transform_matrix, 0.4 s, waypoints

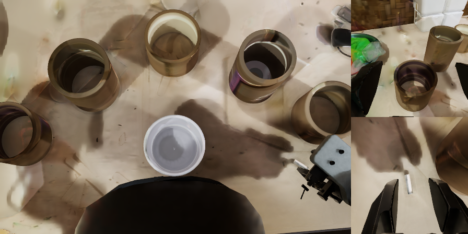R 140 -217 35, 41 40 -82, 70 -71 0, 31. L 157 283 181, 91 -33 -25, -34 -94 2, 82. Camera 112 6 710, 17 -1 -99, -6 -100 0
right matrix: 0.586 0.699 0.409 0.140 0.574 -0.715 0.399 -0.217 0.571 0.001 -0.821 0.035; gripper: 0.031
left matrix: 0.242 -0.336 0.910 0.157 -0.065 -0.942 -0.330 0.283 0.968 0.021 -0.250 0.181; gripper: 0.082

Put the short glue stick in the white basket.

right matrix: 0.544 0.749 0.378 0.135 0.610 -0.662 0.435 -0.213 0.577 -0.006 -0.817 0.009; gripper: 0.032
left matrix: 0.242 -0.336 0.910 0.157 -0.066 -0.942 -0.330 0.283 0.968 0.020 -0.250 0.181
